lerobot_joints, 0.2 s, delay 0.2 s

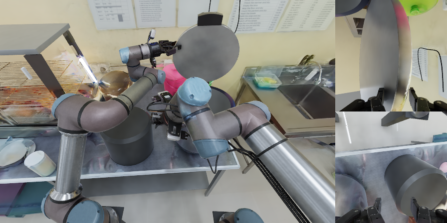R joints 116 -114 108 -110 -82 30, 305 28 415, 33 31 -89, -3 95 31, 54. L joints 70 -51 58 -188 -135 3, 768 -30 570, 41 -91 3, 91 41 5, 46. Camera -85 -9 916, 69 3 -72, 4 -100 0
{"right_j1.pos": 116.2, "right_j2.pos": -114.0, "right_j3.pos": 107.9, "right_j4.pos": -109.7, "right_j5.pos": -82.0, "right_j6.pos": 29.7, "right_grip.pos": 62, "left_j1.pos": 69.9, "left_j2.pos": -51.5, "left_j3.pos": 58.4, "left_j4.pos": -188.3, "left_j5.pos": -135.2, "left_j6.pos": 2.9, "left_grip.pos": 53}

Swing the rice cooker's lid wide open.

{"right_j1.pos": 119.0, "right_j2.pos": -114.3, "right_j3.pos": 111.8, "right_j4.pos": -114.5, "right_j5.pos": -81.1, "right_j6.pos": 33.0, "right_grip.pos": 62, "left_j1.pos": 69.8, "left_j2.pos": -50.1, "left_j3.pos": 55.1, "left_j4.pos": -184.5, "left_j5.pos": -132.7, "left_j6.pos": -0.3, "left_grip.pos": 53}
